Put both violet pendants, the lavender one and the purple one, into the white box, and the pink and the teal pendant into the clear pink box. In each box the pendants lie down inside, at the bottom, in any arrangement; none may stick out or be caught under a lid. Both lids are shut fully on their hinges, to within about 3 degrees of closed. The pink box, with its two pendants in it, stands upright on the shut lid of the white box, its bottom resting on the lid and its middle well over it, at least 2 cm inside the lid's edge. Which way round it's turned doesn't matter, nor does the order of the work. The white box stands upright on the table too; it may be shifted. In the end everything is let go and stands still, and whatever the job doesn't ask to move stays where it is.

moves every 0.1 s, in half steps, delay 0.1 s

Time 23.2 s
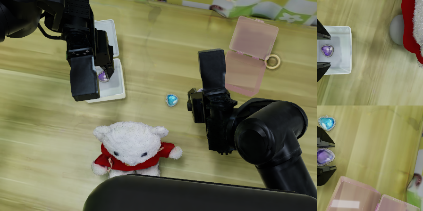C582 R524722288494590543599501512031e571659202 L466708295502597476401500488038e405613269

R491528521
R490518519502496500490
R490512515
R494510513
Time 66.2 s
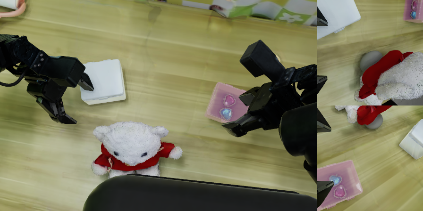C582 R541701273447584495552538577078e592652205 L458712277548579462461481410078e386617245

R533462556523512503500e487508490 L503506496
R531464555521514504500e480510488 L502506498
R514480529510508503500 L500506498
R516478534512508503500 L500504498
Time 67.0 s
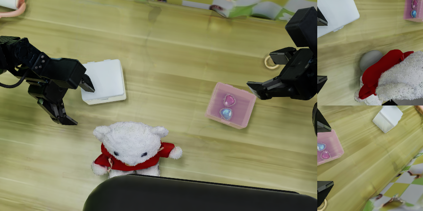C582 R551689293446581524563520576078e589654204 L458713276548579462461481410078e386618244

R524470545519510504500 L494484503
R531464555521512504500 L493478505
R520480532512510503500 L497484506
R516478534512508503500e480508504 L497484506
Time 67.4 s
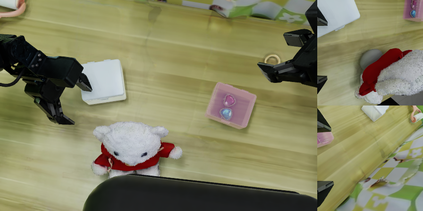C582 R556683302447576537567511573078e587655204 L457710277548579462462480410078e385616244

R519474542516510502500 L497480506
R523474541514510502500 L497480506
R520478534512508503500 L499484504
R513484525508506501500 L499490504
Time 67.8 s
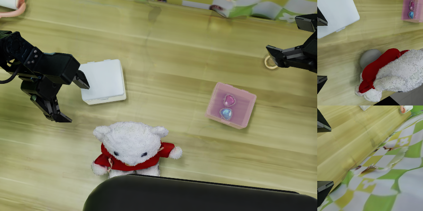C582 R560678310449571548571505570078e584656206 L456707277548579462461480410078e384615244

R508488517506504501500 L499488504
R510488519506504501500 L499486504
R510490517506504501500e508496503 L499486504
R508490513506504501500e510496501 L499490504
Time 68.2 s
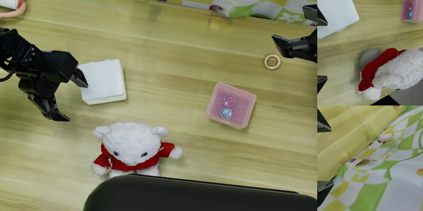C582 R561676313449568552573503568078e583656207 L455705278548579462461480410078e383613243

R509492509 L499490504
R507492509504502501500 L499490504
R507492509 L499490504
R507494509502504502500 L498492502
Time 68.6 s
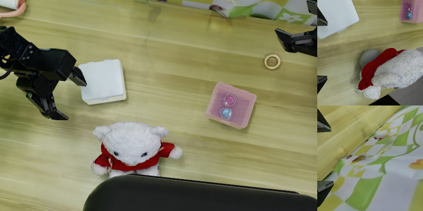C582 R563675315450567555574501567078e584656207 L455704278548579462461480410078e383613243

R505494507 L500492502
R502496504e508496499 L500494502
Re510496499 L500496502
hold
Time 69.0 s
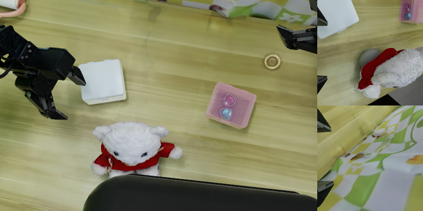C582 R564674316450566556575501566078e584655208 L455703278548579462462480410078e383612243

hold
hold
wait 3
L524502513500500500528
L545504525502498502528
